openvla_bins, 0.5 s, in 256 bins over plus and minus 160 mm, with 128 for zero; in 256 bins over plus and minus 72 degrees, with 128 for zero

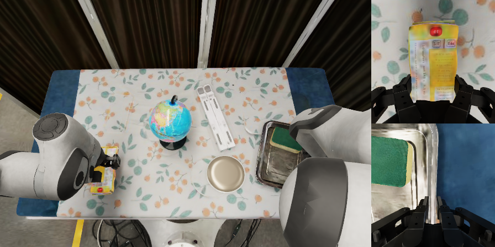R 439 134 813, 1 42 91, 96 25 -13, 13. L -269 141 777, 2 42 91, -100 3 1, 62. Camera 845, -1 -41 -91

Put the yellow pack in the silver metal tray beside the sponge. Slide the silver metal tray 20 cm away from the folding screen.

129 138 130 128 128 128 1 128 128 128 128 128 128 66
